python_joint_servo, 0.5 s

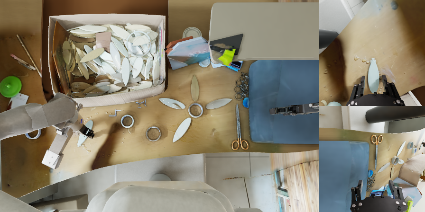R joints 92 94 -112 -92 -106 -68 -49, 285 -387 126, 1 58 -81, -4 81 58, 68. L joints -91 64 128 -119 50 -50 -47, 228 269 20, -13 5 -99, 42 91 0, 44. Camera 152 1 988, 17 0 -98, 0 -100 0
right.servo_j([1.608, 1.637, -1.947, -1.598, -1.854, -1.180, -0.857])
right.gripper.move(0.068)
left.servo_j([-1.595, 1.113, 2.233, -2.071, 0.865, -0.872, -0.818])
left.gripper.move(0.044)

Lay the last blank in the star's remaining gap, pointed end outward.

right.gripper.move(0.070)
left.servo_j([-1.576, 1.104, 2.234, -2.058, 0.886, -0.860, -0.803])
